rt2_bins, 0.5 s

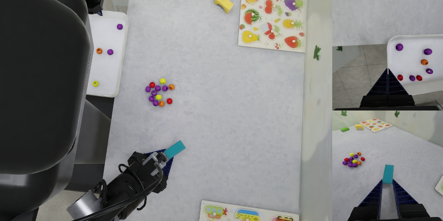R 231 -54 54, 51 63 -58, 77 -63 0, 30. L -25 360 58, 9 -12 -99, 0 -99 12, 2. Camera 230 -78 923, -2 17 -98, 99 12 0

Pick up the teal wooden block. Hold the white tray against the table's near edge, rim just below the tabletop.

0 120 175 122 128 127 156 255 109 126 91 128 128 128 255
